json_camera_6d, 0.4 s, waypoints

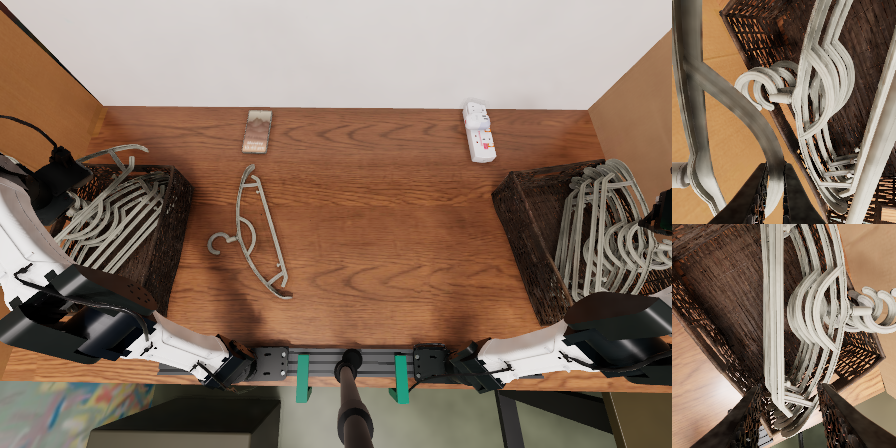R 576 2 531, 25 16 96, 93 25 -28, 31. L -577 -45 603, -46 7 89, 72 62 32, 11. Camera 791, -1 -36 -93
{"right": {"position": [0.576, 0.002, 0.531], "rotation": [0.280, -0.956, 0.091, 0.928, 0.246, -0.282], "gripper": 0.031}, "left": {"position": [-0.577, -0.045, 0.603], "rotation": [0.529, -0.779, 0.337, 0.716, 0.623, 0.317], "gripper": 0.011}}

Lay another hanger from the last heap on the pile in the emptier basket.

{"right": {"position": [0.576, 0.003, 0.532], "rotation": [0.276, -0.957, 0.091, 0.928, 0.240, -0.284], "gripper": 0.032}, "left": {"position": [-0.580, -0.042, 0.612], "rotation": [0.534, -0.780, 0.326, 0.721, 0.622, 0.306], "gripper": 0.000}}
